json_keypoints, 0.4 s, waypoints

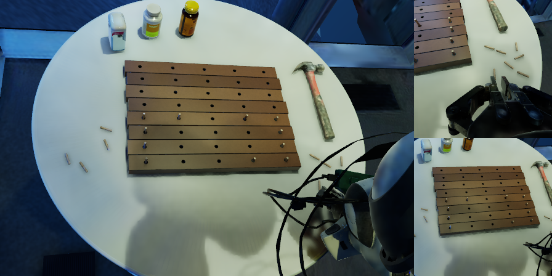R 421 -311 46, 67 -11 -73, -16 -99 0, 18. Camera 105 192 850, 48 -22 -85, -6 -98 21
{"arm": {"points": [340.9, -297.5, 134.0, 424.5, -292.0, 46.1, 418.3, -329.4, 46.0]}}

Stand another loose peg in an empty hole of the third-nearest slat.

{"arm": {"points": [332.9, -294.6, 118.7, 419.8, -290.5, 34.0, 413.2, -327.8, 33.8]}}
